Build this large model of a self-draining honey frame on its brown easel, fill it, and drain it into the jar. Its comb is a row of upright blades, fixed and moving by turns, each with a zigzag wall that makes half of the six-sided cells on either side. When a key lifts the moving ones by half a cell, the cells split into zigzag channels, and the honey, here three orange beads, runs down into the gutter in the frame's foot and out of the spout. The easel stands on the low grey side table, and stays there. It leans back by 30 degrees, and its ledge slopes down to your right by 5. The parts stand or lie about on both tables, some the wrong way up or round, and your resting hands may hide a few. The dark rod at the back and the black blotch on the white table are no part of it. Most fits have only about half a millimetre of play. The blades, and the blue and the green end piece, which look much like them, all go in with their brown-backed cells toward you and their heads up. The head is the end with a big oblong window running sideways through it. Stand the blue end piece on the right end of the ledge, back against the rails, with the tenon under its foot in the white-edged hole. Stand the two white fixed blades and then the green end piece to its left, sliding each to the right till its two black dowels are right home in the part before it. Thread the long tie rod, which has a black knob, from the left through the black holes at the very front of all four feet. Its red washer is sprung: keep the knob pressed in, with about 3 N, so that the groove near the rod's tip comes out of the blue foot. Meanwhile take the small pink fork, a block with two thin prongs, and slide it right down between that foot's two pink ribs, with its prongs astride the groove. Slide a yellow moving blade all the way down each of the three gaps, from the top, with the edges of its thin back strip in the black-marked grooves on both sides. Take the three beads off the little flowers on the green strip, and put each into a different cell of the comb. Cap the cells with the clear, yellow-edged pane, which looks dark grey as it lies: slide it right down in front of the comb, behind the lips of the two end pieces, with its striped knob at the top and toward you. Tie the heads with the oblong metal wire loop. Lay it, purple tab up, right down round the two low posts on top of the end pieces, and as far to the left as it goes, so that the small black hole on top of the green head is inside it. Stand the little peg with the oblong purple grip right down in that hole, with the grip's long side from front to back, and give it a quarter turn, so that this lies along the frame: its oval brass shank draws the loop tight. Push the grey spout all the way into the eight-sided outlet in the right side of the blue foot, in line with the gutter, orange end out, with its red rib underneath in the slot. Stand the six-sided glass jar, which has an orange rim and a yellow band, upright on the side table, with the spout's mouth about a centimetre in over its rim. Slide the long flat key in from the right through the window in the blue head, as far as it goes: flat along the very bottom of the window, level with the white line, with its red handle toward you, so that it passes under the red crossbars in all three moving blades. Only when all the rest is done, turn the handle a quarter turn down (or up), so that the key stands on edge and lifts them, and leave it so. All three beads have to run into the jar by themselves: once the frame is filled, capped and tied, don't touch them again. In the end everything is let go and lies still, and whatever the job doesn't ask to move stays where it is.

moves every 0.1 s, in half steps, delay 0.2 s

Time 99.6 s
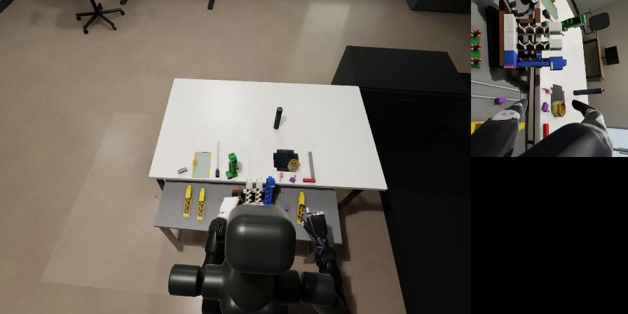C558 R579779349451541577504413549056e612798245 L516817369562574526499468595000e476812275

R443498544513490481500 L453480485508490501500
R447490546517490481500 L443476482510488501540
R447492546517488479500 L434470476512488501540
R449492544515490481500 L434468476514488501532
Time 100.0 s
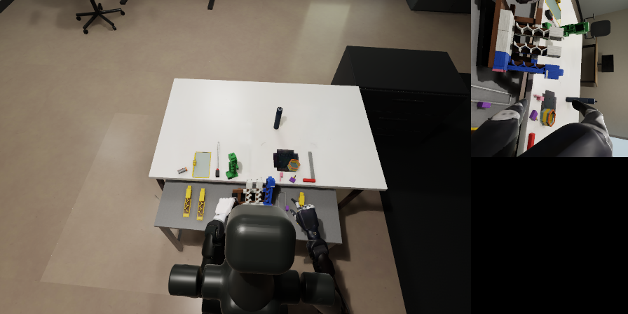C558 R570780356454543578488410542056e609801255 L509812367560573533495462592014e473813271

R451492541515490481500 L434470474514488503515e483500457
R451492541515488481500 L434468472514490503508e481498457
R455492539515488479500 L434468474514490503500
R457492539515490479500 L432468477514490505500
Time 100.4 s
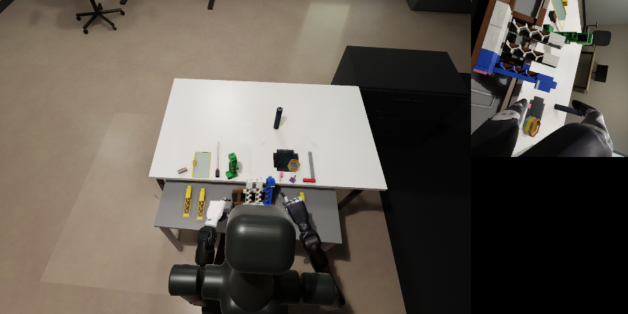C558 R560781364454543578471410532056e608802267 L497805362556569545489453587044e469813264

R455494539515488479500 L432468475516492505500
R454494537513488479500 L434468474516494505500
R456492537514490477500 L434470474515494507500
R458492537514490477500 L432466475515496507500
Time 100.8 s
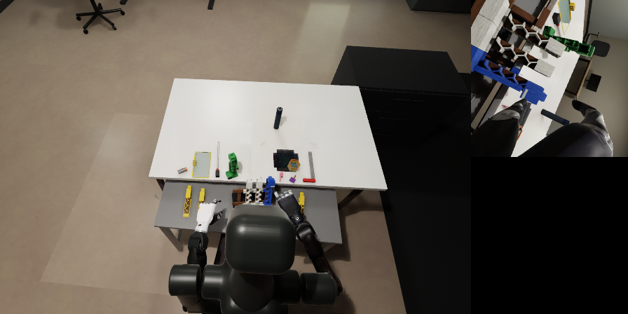C558 R552781371455543578455413522056e607801278 L486798358553565555486442581044e463812258

R458492535513490479500e512476563 L434466476515496507500
R460492535513490479500e514472565 L432468477515496507500
R466490536516490475500 L434466474517498507500
R470488536516492477500 L434468474515500509500
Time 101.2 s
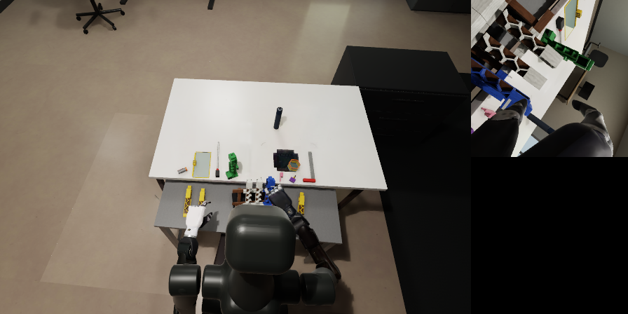C558 R544781376455544578443419513056e607799287 L476792354550561562487435575044e455810253

R464492532514490477500 L434470474515500507500
R462494535512490475500e504464564 L432468477515502507500
R464494532512490477500e506462562 L434472476513502507500
R465488540518490473500 L457484487507500508500
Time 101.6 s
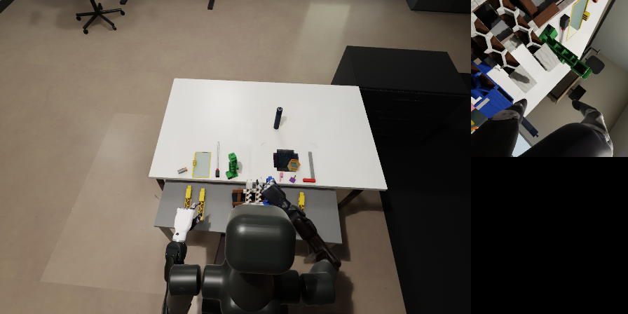C558 R536782383457544579429430501056e608794300 L463783349549553569490425565044e444806248

R461488547522490468500 L482496495
R451488545522488464500 L496498498
R447488544520488465500e485442579 Le480490495
R447484544520488467500e481436577 Le478488494
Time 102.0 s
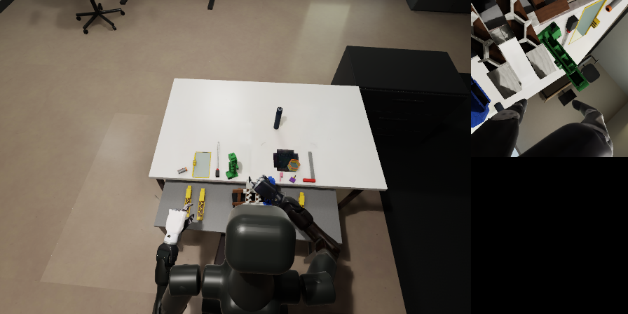C558 R529782390462543582415448488056e606786312 L458781348547553571493422563044e437803245

R453480547524490466500
R453478547524492466500
R445486542522490466500
R444486538520490467500e462436561
